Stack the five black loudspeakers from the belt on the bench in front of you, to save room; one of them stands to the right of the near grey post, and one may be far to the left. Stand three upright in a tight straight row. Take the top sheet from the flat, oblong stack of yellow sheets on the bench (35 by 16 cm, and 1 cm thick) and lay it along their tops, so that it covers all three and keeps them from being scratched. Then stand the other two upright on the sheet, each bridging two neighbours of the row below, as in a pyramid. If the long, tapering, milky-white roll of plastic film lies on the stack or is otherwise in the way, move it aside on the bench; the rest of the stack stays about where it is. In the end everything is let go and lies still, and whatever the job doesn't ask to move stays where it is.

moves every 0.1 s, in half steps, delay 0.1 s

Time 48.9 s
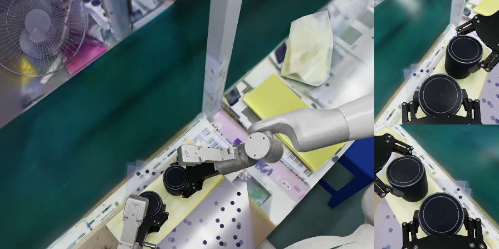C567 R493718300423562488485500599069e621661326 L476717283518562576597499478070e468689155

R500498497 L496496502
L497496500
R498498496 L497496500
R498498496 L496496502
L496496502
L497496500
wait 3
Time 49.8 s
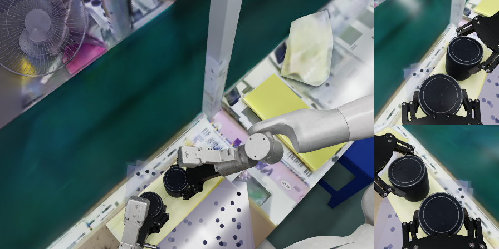C567 R493718300423562488484500599069e621661326 L476717283518562577598499478070e468689155

hold
R494508495 L506508505
R489516488 L512516511
R491520489 L512520511
R495518493 L509516508
R499516499 L503514505
R500516500 L503514503
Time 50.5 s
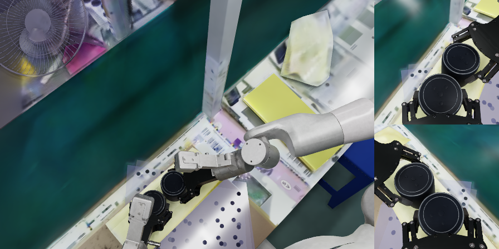C567 R491721297422562487484501599069e619664326 L478720285518562577598499478070e469690156

R499510501 L500510500
R499506501 L500506500
R501504501
R501504501
R503504503
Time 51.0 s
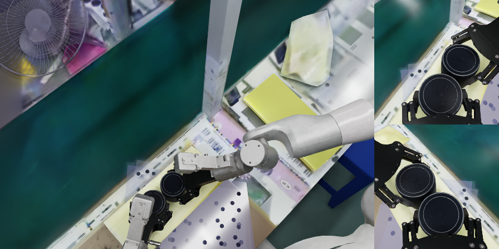C567 R491722297422562487484501599069e618664326 L478722285518562577598500478070e469691156

R503504503
R501504501
hold
hold
hold
R501502501500500500514 L503500500500502500514
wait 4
R511490502 L498492487
R523482504 L494482476
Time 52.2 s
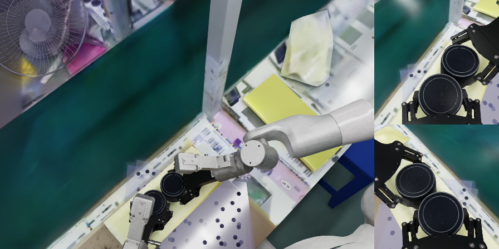C567 R491722297422562487484501599070e620663325 L478721285518562577597499477070e469690155

R533470505 L491474468
R537464506 L489470461
R552464520 L476470446
R566466534 L462472434
R556480539 L460486443
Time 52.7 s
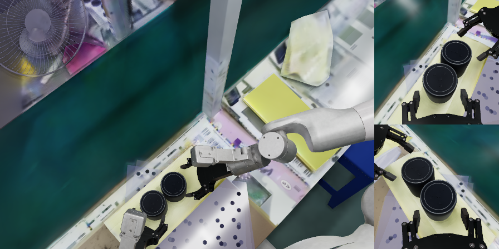C567 R502715300422562487484501599070e629655323 L474714275519561577597499477070e469682147

R540490533 L466496459
R519494514 L483502480
R506498505 L493504493
R498496496
R498496496
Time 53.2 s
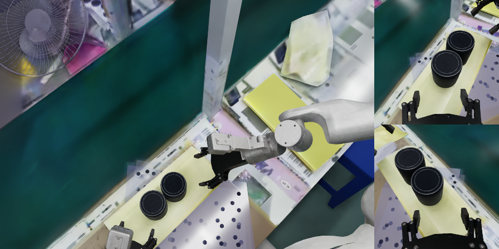C567 R509714306423562488485500599070e636647319 L469713268518561577597499477070e468674139

R498496496
R498496496
R497498497
hold
hold
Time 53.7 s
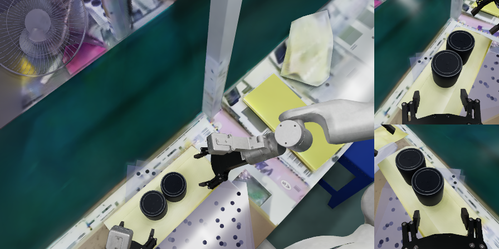C567 R508713306422562488484500599070e636647319 L469713268518561577597499477070e468674139

hold
hold
hold
hold
hold
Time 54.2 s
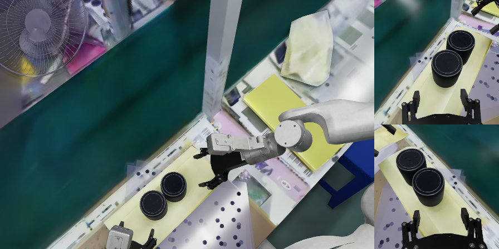C567 R508713305422562487484501599070e636647319 L469713268518562577597499477070e468674139

done
